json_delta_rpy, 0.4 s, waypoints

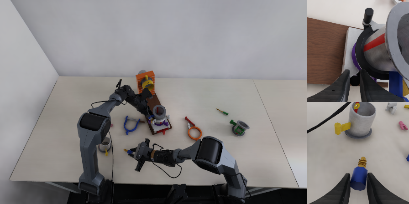R 170 163 44, 25 85 -47, 96 -27 2, 20. L 390 79 95, 3 -53 -85, -86 -45 25, 12. Camera -117 41 929, 57 2 -82, 3 -100 0

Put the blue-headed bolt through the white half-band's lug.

{"right": {"position": {"x": 46.9, "y": -49.5, "z": 33.9}, "rotation": {"roll": -9.6, "pitch": -25.4, "yaw": 3.2}, "grip": 0.07}, "left": {"position": {"x": -0.1, "y": 0.2, "z": -0.2}, "rotation": {"roll": 0.0, "pitch": -0.1, "yaw": -0.1}, "grip": 0.00}}
